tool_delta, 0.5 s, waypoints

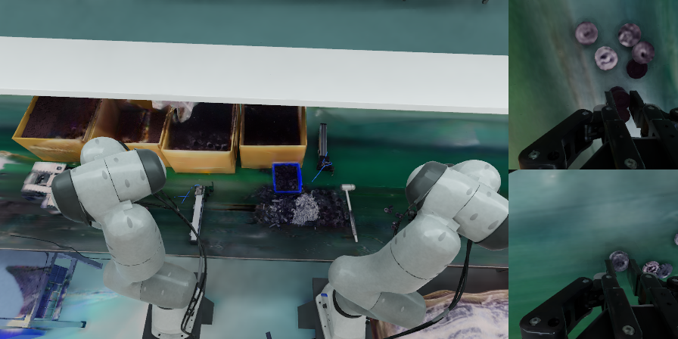R 690 1158 401, -2 99 17, -98 -5 17, 19. L -526 1156 432, -1 100 -1, -30 -1 -95, 20. Camera 1182, 1 88 48, 100 -1 0

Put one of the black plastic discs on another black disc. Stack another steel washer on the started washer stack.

R499500502500499500515 L499499504501500500515
